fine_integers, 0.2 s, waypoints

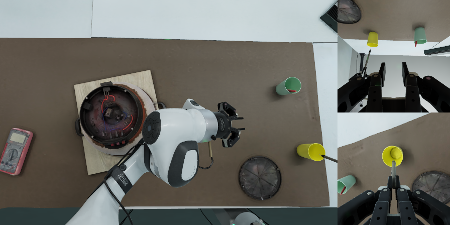R 350 -626 248, 18 -11 -98, -94 28 -20, 8. L 494 -235 286, 6 -80 -60, 100 8 0, 32. Camera 458 10 879, 12 -2 -99, 0 -100 2
35015,-62640,24834,-18230,24465,-2961,805,49359,-23488,28595,15836,17185,-8016,3167

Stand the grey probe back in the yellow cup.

34583,-62707,24710,-18478,24289,-3274,0,49359,-23488,28595,15842,17167,-8005,3226
